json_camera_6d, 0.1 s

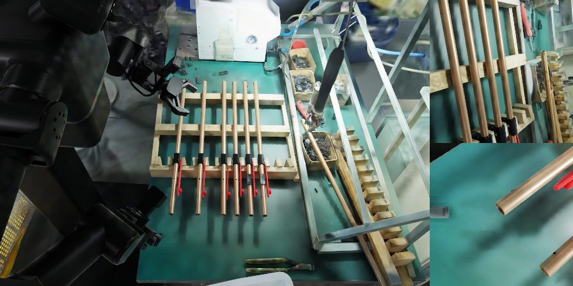R -184 274 1016, 22 35 91, 78 50 -37, 29. L -69 -137 1217, 81 47 34, -22 79 -58, 107. Camera 1039, 0 -60 -80
{"right": {"position": [-0.184, 0.274, 1.016], "rotation": [0.587, -0.793, 0.164, 0.781, 0.500, -0.375], "gripper": 0.029}, "left": {"position": [-0.069, -0.137, 1.217], "rotation": [0.545, -0.392, -0.741, -0.216, 0.788, -0.576], "gripper": 0.107}}

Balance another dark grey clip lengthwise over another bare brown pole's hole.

{"right": {"position": [-0.181, 0.278, 1.031], "rotation": [0.586, -0.793, 0.165, 0.781, 0.499, -0.375], "gripper": 0.030}, "left": {"position": [-0.069, -0.137, 1.217], "rotation": [0.545, -0.392, -0.741, -0.216, 0.788, -0.576], "gripper": 0.107}}
